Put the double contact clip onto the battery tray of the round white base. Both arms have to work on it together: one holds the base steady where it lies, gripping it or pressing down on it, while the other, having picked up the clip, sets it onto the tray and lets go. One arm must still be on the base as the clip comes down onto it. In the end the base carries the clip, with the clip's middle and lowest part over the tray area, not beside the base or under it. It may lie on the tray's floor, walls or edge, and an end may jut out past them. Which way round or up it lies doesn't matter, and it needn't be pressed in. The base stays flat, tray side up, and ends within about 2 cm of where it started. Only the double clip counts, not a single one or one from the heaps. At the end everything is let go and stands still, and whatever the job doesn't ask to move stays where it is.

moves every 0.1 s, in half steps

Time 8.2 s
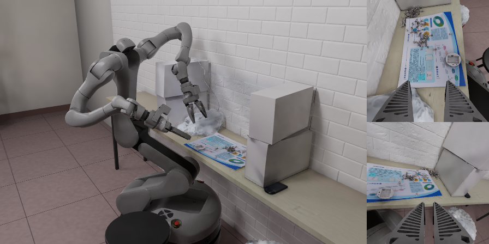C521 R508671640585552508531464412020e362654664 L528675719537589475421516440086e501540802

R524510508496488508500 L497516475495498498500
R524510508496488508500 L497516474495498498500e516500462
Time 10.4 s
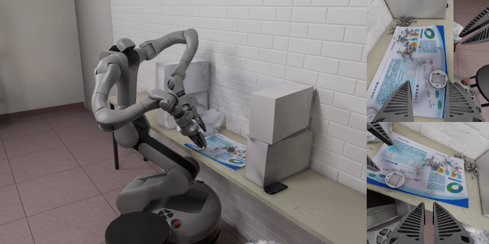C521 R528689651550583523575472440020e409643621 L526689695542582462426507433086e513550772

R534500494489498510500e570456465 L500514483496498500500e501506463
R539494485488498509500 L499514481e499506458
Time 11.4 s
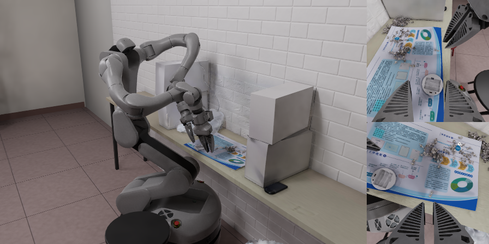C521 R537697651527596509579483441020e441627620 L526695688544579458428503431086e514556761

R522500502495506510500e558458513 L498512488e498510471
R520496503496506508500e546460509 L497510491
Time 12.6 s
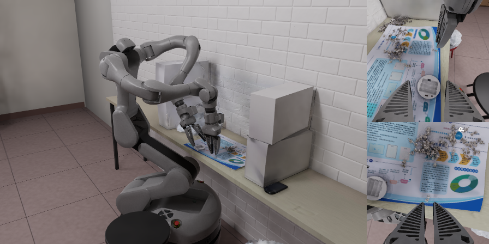C521 R542700652510599502574494433020e460614630 L526699685545578456428501430086e513560753

R504504505500502506500e519476512 L499506498e495504481
R507500506500502504500e521474509 L497506499
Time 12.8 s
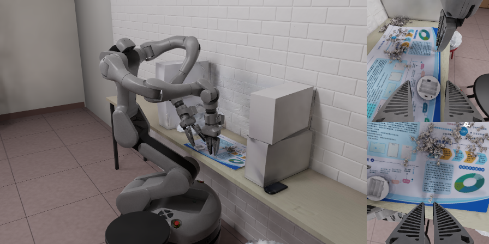C521 R541702653507600502574496433020e462613631 L525699684545577455429501430086e512560752

R516492496498502501500 L500506500
R511496500499502503500 L500506500
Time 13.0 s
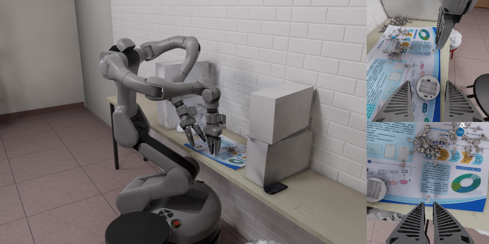C521 R543701653506600501573496432020e464611632 L525699684545577455429501430086e512560751

R505500502500502504500 L500506500
R507500506500502504500 L500506500498500501500
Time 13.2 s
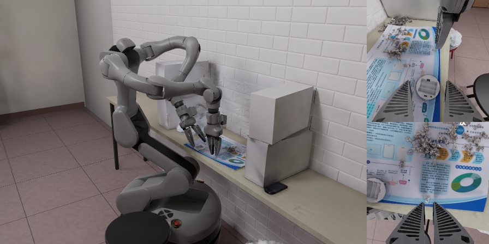C521 R543702652504600501572497431020e465611634 L525700684545577455429501430086e513561751

R507500506500502504500 L500506500
R507500506e516478513 L499504498e495502487
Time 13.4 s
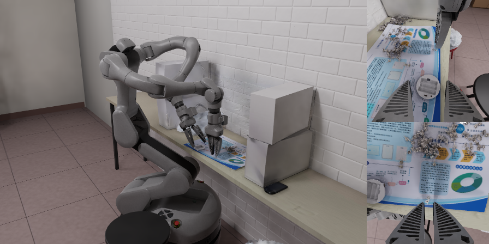C521 R543702653502600501572499431020e466610636 L525701685545577455429500430086e513561751

R506500504501502504500e515476512 L501504497e494500485
R516494496499502503500 L503502497
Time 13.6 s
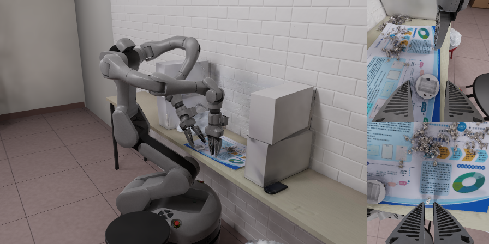C521 R543703653501600501571500430020e468608637 L525701684545577455428500430086e512561750

R510496503499502503500 L504502499
R507498506 L502502499
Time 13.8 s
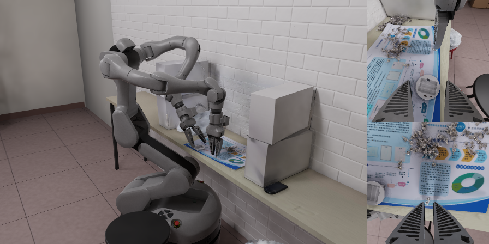C521 R544702653500600501571500429020e469607639 L525701684545577455428500430086e512562749

R503498503
Re506488504
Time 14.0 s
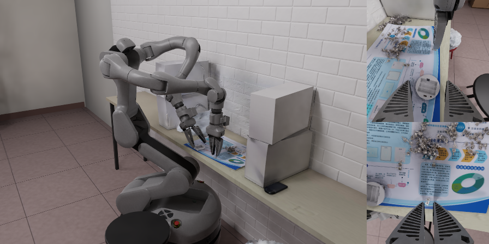C521 R543703654500600501571501429020e469607639 L525701684545577455428500430086e512562749

Re505488502
R509494497
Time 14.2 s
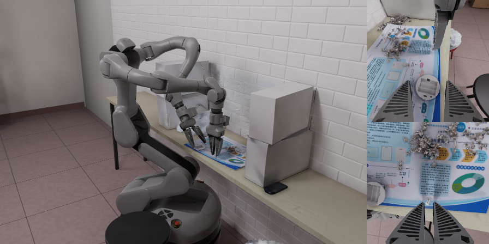C521 R544702653500600500571500429020e469606639 L525701684545577455429500430086e512562749

hold
hold
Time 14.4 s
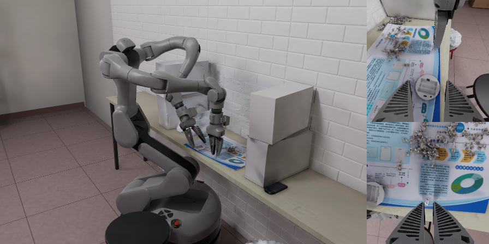C521 R544702653500600500571500429020e469606639 L525701684545577455429500430086e512562749

hold
hold
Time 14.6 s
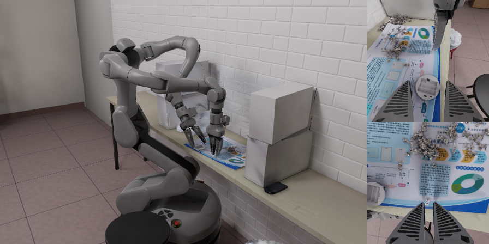C521 R544702653500600501571500429020e469606639 L525701684545577455429500430086e512562749

hold
hold
